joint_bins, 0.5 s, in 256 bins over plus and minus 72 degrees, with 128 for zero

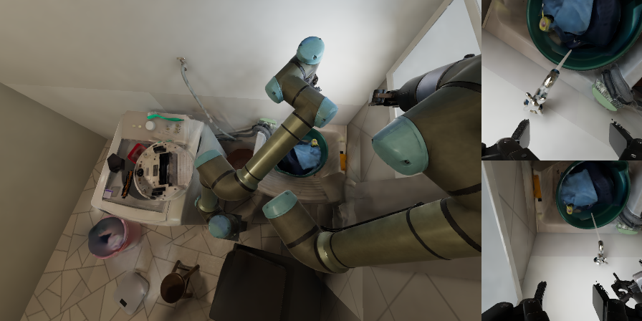R joints 41 -93 31 -52 -67 -42, 406 -324 939, 53 -2 -85, 4 100 0, 50. L joints 47 -64 35 -75 -79 -71, 631 -123 695, 30 -1 -95, -48 86 -16, 83. Camera 51 -45 1375, 32 19 -93, 15 -98 -15

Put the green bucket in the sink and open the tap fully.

128 128 128 128 128 128 147 128 125 128 131 128 128 255
